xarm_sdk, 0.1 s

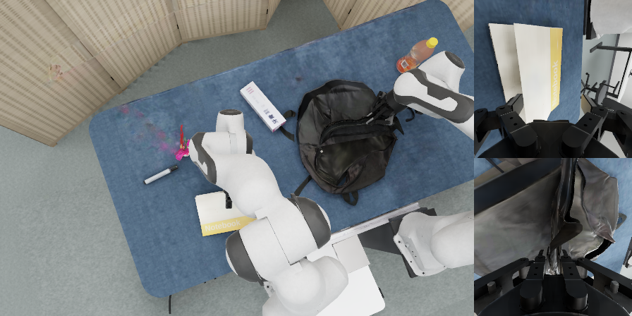R 428 -187 138, -13 46 -88, -93 26 27, 12. L 326 369 84, -70 27 -66, -66 9 74, 85. Camera 248 360 1383, 15 -5 -99, -31 -95 0
right.set_servo_cartesian([427.8, -187.5, 138.1, 162.6, 23.4, -112.7])
right.set_gripper_position(122)
left.set_servo_cartesian([325.8, 368.9, 84.4, 131.6, 6.7, -105.5])
left.set_gripper_position(848)

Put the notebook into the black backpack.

right.set_servo_cartesian([425.2, -192.7, 135.3, 161.7, 21.8, -113.1])
right.set_gripper_position(0)
left.set_servo_cartesian([318.5, 373.6, 74.4, 132.6, 6.7, -105.0])
left.set_gripper_position(847)
